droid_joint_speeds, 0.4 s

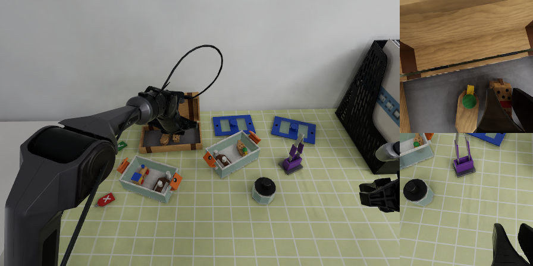R joints 5 50 -32 1 41 -1, 225 -279 164, 57 5 -82, 9 -100 0, 21. L joints -21 130 -99 6 40 -16, 508 133 35, 40 -6 -91, -14 -99 1, 21. Camera 13 42 567, 67 2 -74, 0 -100 -3

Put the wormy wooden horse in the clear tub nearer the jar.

[0.00, 0.00, 0.00, 0.00, 0.00, 0.00, 0.79, 0.00, -0.08, -0.07, -0.02, 0.15, 0.02, 0.88]
